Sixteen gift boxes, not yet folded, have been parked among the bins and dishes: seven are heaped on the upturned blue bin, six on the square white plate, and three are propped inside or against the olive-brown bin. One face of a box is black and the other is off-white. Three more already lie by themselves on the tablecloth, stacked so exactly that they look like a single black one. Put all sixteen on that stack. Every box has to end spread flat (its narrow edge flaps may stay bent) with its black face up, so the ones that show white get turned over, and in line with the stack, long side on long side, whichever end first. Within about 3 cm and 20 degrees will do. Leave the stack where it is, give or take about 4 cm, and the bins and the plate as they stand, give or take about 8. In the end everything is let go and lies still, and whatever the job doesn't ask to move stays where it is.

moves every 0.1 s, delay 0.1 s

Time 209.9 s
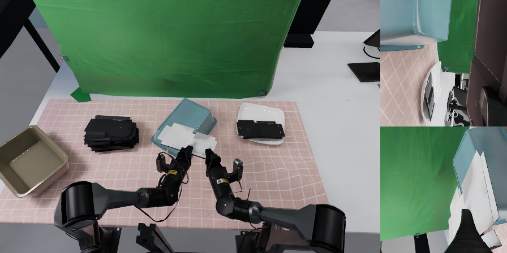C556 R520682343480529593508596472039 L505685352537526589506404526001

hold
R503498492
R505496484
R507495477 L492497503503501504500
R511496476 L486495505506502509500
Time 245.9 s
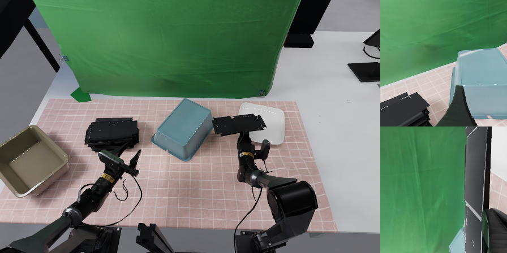C556 R559695375511527596505596473001 L455682348542514590590505458050

R456485481501496500500 L565502503469499443500
R456485481500496500500 L566504503468495445500
R455484482500496501500 L566502503468491446500
R456482484500496502500 L565503503468486448500
R457482485500496503500 L563504502468483449500
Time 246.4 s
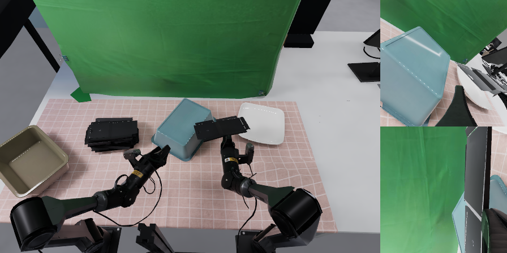C556 R539689367502527596507596473000 L483682349549518585563425480050

R462484487499497504500 L557505501470481452500
R466486488499498504500 L551506500473480456500
R475489491499499503500 L537506500480484467500
R481491494499499502500 L526506499486488477500
R489493498 L513504498493494489500
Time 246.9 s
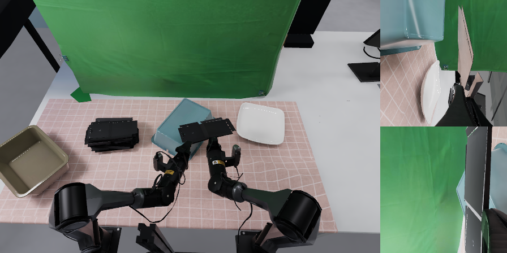C556 R524685362496530595503596471000 L505683351538526589503404527050

R494494500 L507503498497498496500
R496496500 L504502497
R497496500 L504502497
R497496501 L504502497
R497496501 L504502497
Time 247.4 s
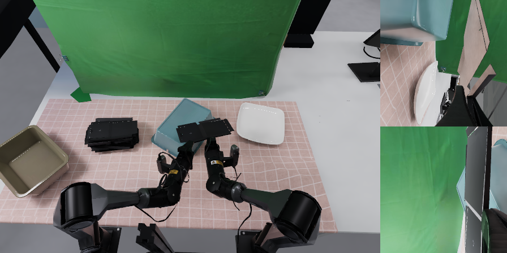C556 R523684361496530595503595470000 L506683351536527589498405530050

R497497501 L503501498
R498499500 L502501499
hold
hold
hold
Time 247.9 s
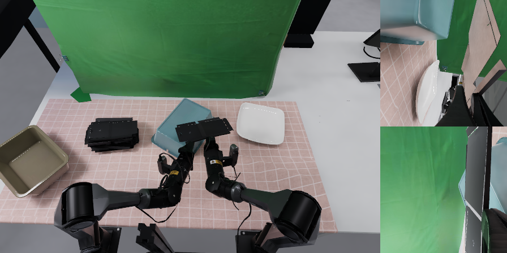C556 R522683361496529596503596471000 L506684350536527589499405530050

hold
L502499505
L504499510499500500500
L508498520497500499500
L510499528496500500500
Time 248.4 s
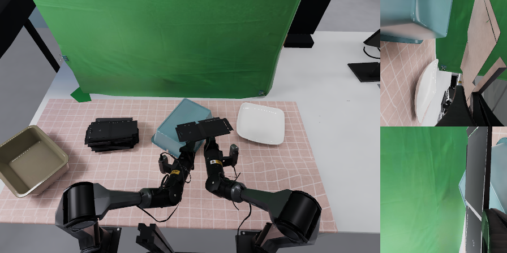C556 R523683361496529596503596471000 L508683352537527589498404529050

L511503531496501501500
L511507530497501501500
L509508524
L507507518
L504504511499501501475
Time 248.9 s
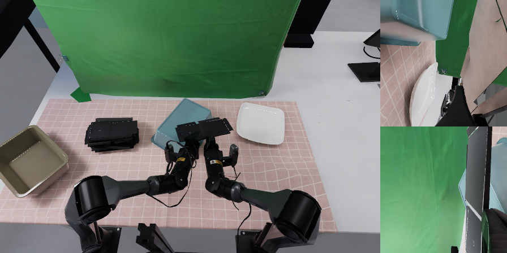C556 R523683362496529596503596471000 L512684363536529589498405532050

L502502506499501501475
L501500503499501500487
L500500502
hold
hold
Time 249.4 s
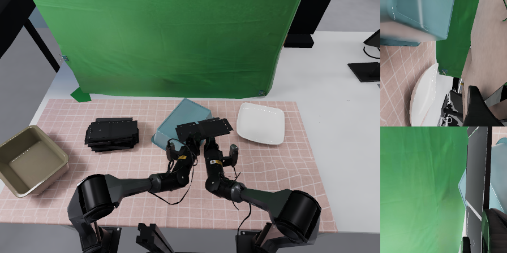C556 R523683362496529596503596471000 L513685364536530588498405532025

L500500501499501500475
L501500501500501500475
L501499500500501500489
L500498500501500500495
L500498500500500500495
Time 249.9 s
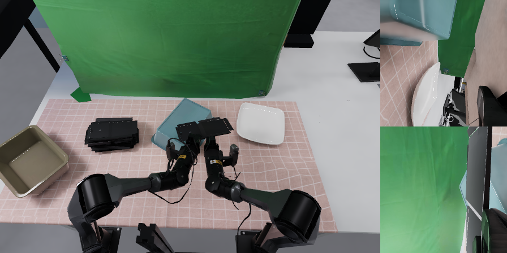C556 R523683362496529596503596472000 L513686365537531588499406534005

L499498500500500500495
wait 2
R500501500499500500540
R500501500499500500540
R500501500500500499528
R500500500500500500509
hold
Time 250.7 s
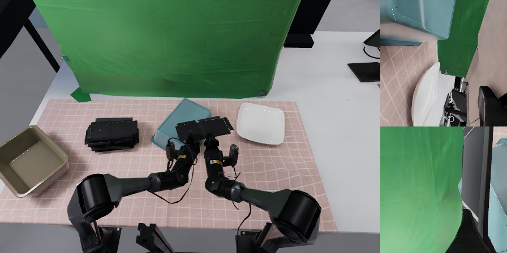C556 R523683362496529596503596471039 L513685365537531588500406533004

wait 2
R500498496
R501497491
R505494483501498501500 L493500501499500501497
R510491477503496502500 L486499502497501503497
R519489475506491505514 L468499504494503506497
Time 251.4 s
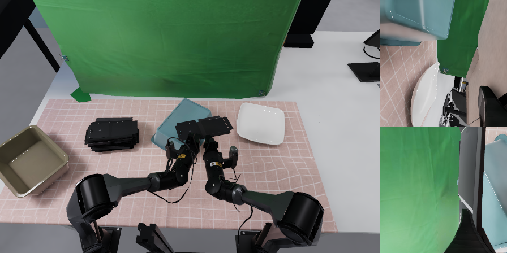C556 R522682357493530595503596471040 L512684365538531587499406533004

R524488475508487509514 L453501504491505510497
R527488478507485511520 L440501505490507511497
R528491481505484511514 L434501505490508510497
R531492482503488506522 L432503505491508509497
R532494481501491501516 L433505504493507508497
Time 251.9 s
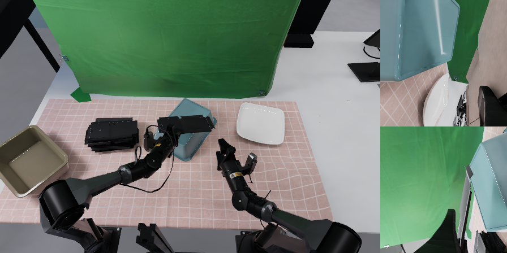C556 R534677348473519594494598479073 L487680370540544580512411543004

R532495481500496494520 L434508504494506507497
R532497482499499490514 L434510504494506506497
R526499486499501489512 L434512504495505505497
R521501489499502491507 L435512503496505504497
R512501494499502494500 L436512503497505502497
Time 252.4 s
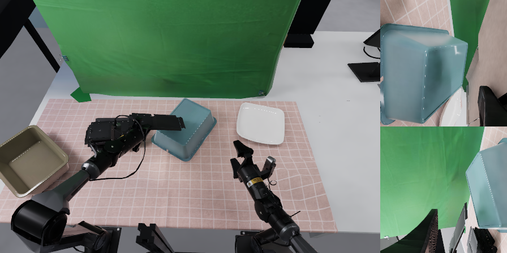C556 R545675342472521594503598479097 L460682374540551576520414547004

R507501497 L437511503498504499497
R504499499 L438513504500504497497
R503498499 L439517505500504495497
R503498500 L439521506502504492497
R502497500 L439520508505505490497
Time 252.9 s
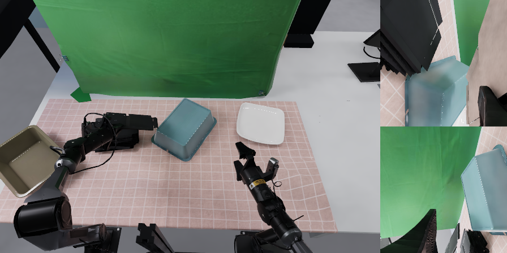C556 R547675341474523594507597478099 L428687377543551574519414548004

R502498500 L443516509510505489497
R501498500 L447513509512504489497
L461508507512503491497
L473505506510502493497
L487501504507502495497
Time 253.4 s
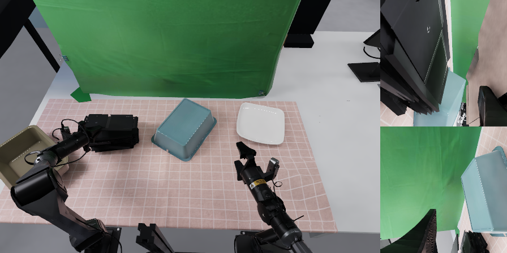C556 R547675341474523594507597478099 L407693380551537578510408537004

L496499503504501496497
L500498502502501497497
L501499502502500497497
L500499502
L500500502
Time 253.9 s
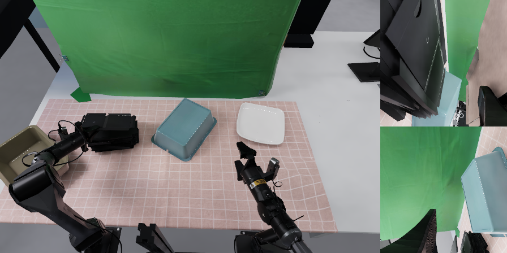C556 R548675341475523594507597478099 L406693381552534578509407534004

hold
hold
hold
hold
hold
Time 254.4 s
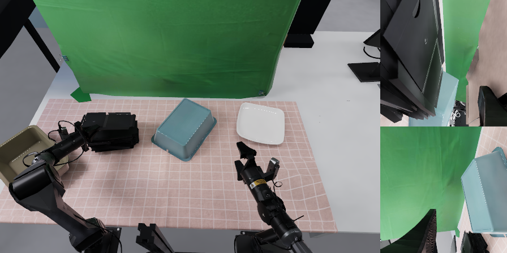C556 R548675341475523594507597478099 L406693381553532579507406534004

hold
L500505499498500501497
L499509499497500502497
L497518497495500503497
L496526496493499504497
L495527495492499505497
L496525495493499505497
L498518495493500505527
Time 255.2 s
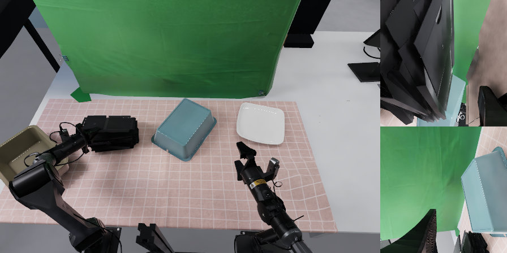C556 R547675341475523594507597478099 L404699381551537577509408538004

L499512496492501504527
L497507493485502508518
L495502490478502511500
L488494481481501512500
L484491472485500510500
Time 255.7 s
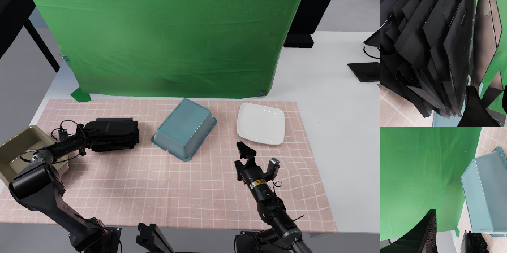C556 R547675341475523594507597478099 L403701377549556567519418554029

L483488471492500506500
L481486471497499503500
L490488479499496503500
L498491486499492505500
L506492486499481508515
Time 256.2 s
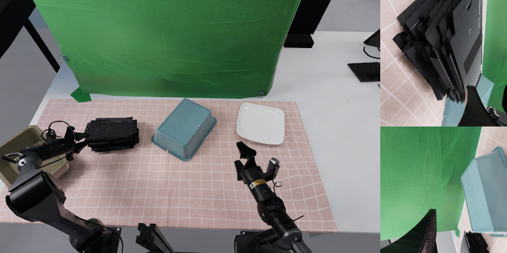C556 R547675341475523594507597478099 L397696369545561565521422558029

L508492485500472511515
L511487481505465512524
L511483478509460512517
L512479474515460508526
L511477472520462504519
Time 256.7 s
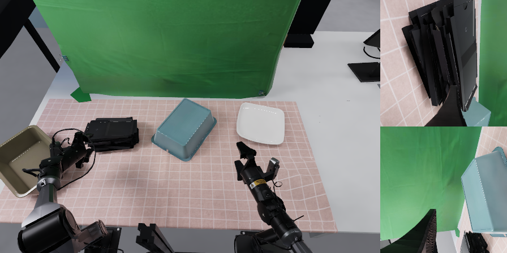C556 R547675341475523594507597478099 L405690360504559580509420559070

L508479472521469501524
L501484479517479499516
L502482481520482497508
L503482485517488499506
L502483486515489498506
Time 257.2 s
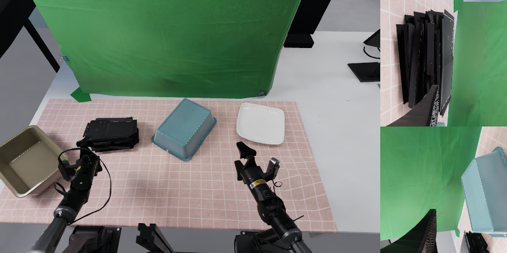C556 R547675341475523594507597478099 L410684352481539590493408539097

L497489491510492499500
L495493494506495500500
L495495497504497501500
L495495498503498501500
L496495498503498502500
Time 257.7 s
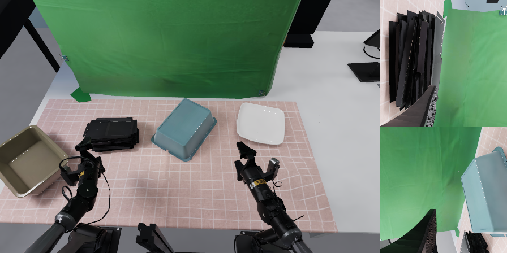C556 R547675341475523594507597478099 L410683350477535591487406532099

L496495498502498502500
L497495499502499502500
L498497499
hold
hold
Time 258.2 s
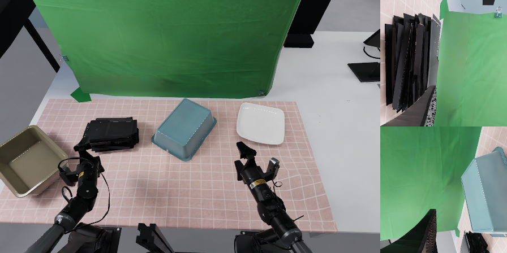C556 R547675341475523594507597478099 L409681349476532591489405530099

hold
hold
hold
hold
hold
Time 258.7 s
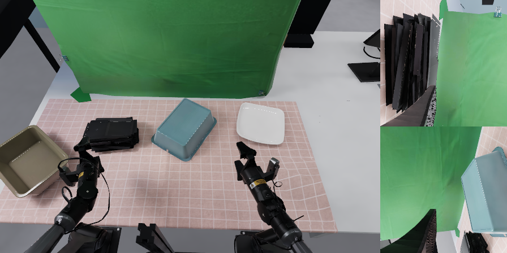C556 R547675341475523594507597478099 L409681349475532591488405530099

hold
hold
hold
hold
hold
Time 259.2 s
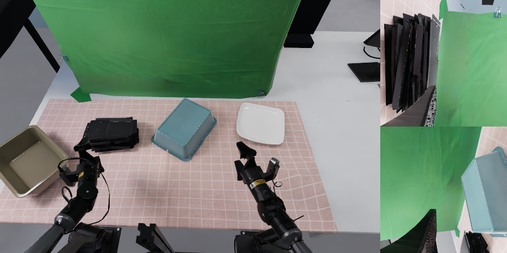C556 R547675341475523594507597478099 L409681349475532591488405530099

hold
hold
hold
hold
hold
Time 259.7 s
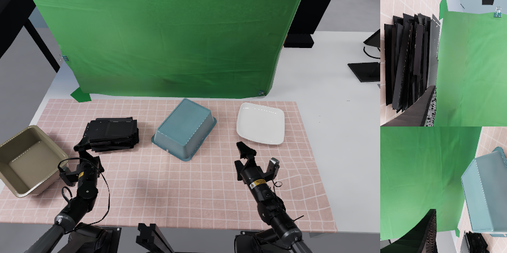C556 R547675341475523594507597478099 L409681349475532591488405530099

done
